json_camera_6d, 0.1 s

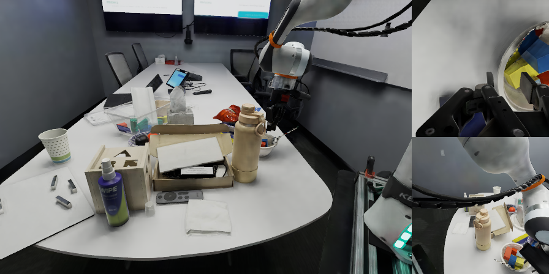R 287 -38 896, -18 95 26, -68 7 -73, 38. Camera 447, 2 -90 -44
{"arm": {"position": [0.287, -0.038, 0.896], "rotation": [0.713, 0.305, -0.632, -0.678, 0.070, -0.732], "gripper": 0.038}}

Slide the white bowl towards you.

{"arm": {"position": [0.283, -0.044, 0.900], "rotation": [0.714, 0.323, -0.622, -0.670, 0.057, -0.740], "gripper": 0.038}}
